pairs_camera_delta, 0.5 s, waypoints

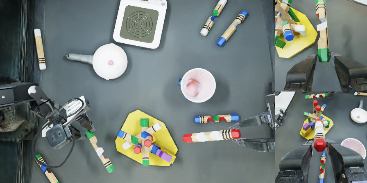R 222 97 588, -79 19 58, -19 -98 6, 22. L -146 124 769, 54 60 59, -80 58 15, 21. Camera 863, -6 -7 -100

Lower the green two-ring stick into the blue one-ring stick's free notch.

R: position x=-63 y=-8 z=+1 rotation rx=+21.4 ry=+16.5 rz=-19.4 grip=-22 | L: position x=-12 y=-32 z=-36 rotation rx=+14.7 ry=+21.9 rz=-14.8 grip=-21
